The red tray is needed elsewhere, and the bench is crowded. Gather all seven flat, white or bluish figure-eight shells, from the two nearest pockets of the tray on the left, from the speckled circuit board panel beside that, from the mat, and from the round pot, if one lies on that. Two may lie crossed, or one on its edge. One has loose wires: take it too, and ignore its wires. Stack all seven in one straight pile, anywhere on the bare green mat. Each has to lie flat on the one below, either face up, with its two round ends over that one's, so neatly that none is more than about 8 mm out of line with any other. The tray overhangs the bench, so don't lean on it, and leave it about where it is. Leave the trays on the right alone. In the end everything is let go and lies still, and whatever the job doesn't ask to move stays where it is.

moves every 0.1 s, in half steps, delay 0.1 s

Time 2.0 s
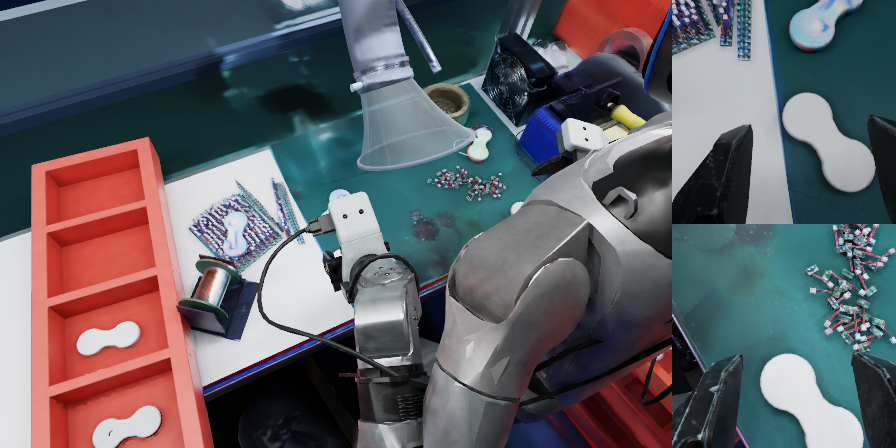C558 R574644357434575507508498600044e636596325 L502640330473570567592498539044e515610257

R513518509498466477500 L519538503484462492500e531548545
R513520509501466476500 L517538502484462492500e532540543
R514518512503466477500 L517536502487464491500
R512516513504470479500 L515530505491468491500
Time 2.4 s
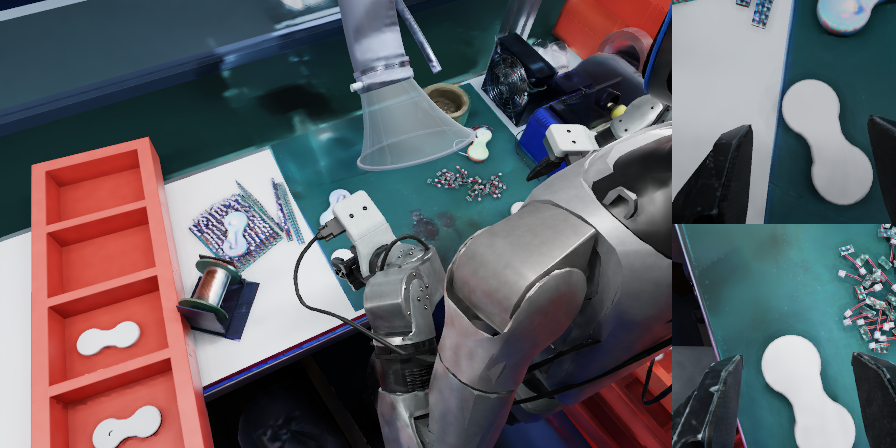C558 R574647357445583492484499599044e634595334 L503647330460576551579499561044e521618265

R512512513504478484500 L512522504495476493500
R510512512504478484500 L507514504496480496500
R510510516505476485500 L508510506497484496500
R509510518507478486500 L509508509497488496500
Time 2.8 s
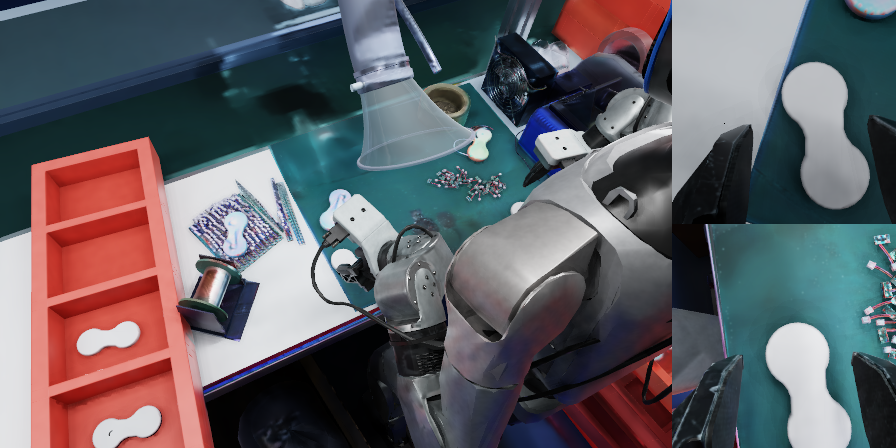C558 R575649357454587483468501595044e632594340 L503650331456579542569500572044e526622269

R510510516507478486500 L508508506499490497500
R509510518507478486500 L510508507500488496500
R506510519509478487500 L509508509500488496500
R505506516507486490500 L509504509500494496500
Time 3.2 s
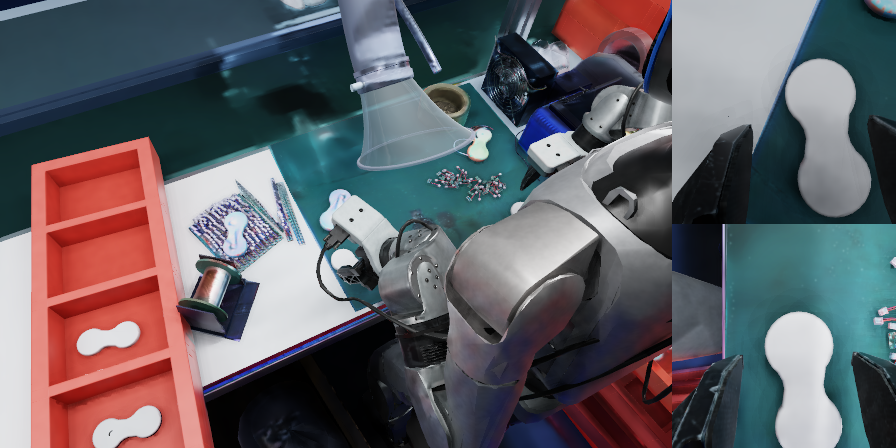C558 R576652357464591479454503589044e630595343 L503653331454581536562501578044e528623272

R504500515505496494500 L510498507
R502494519 L510496507
R499492520506502501500 L512496508
R499492520506502501500 L511496510
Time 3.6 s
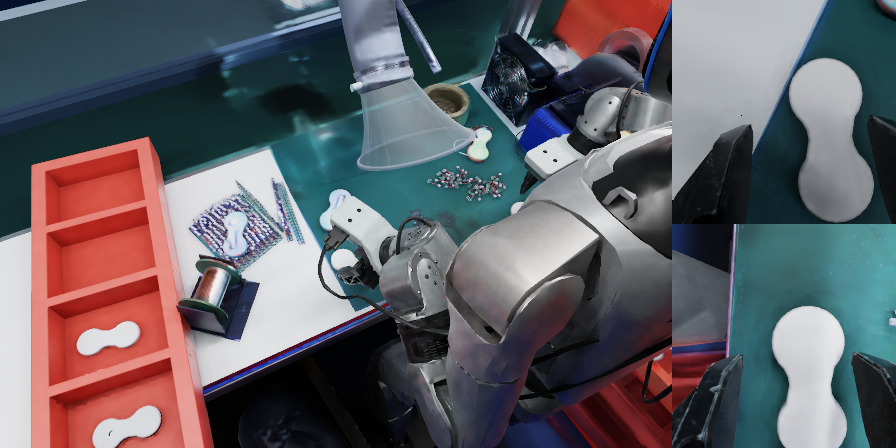C558 R577653357467592478452504587044e629595345 L503653330453581534561502579044e529623273

R499492520506502501500 L511496510
R499492520 L508496506
R500496513 L505498503
R501498507
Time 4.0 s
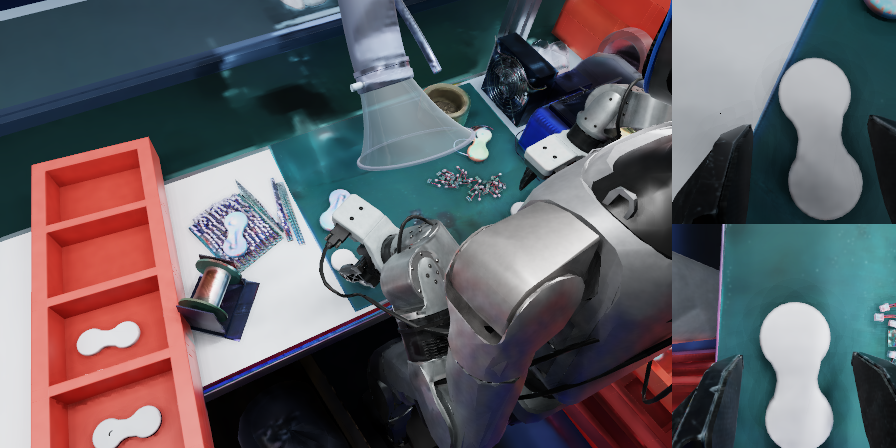C558 R576652359467592480452502588044e629595345 L504652331454581536562500579044e529623273

hold
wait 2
R511520505
R516534508
R515536505
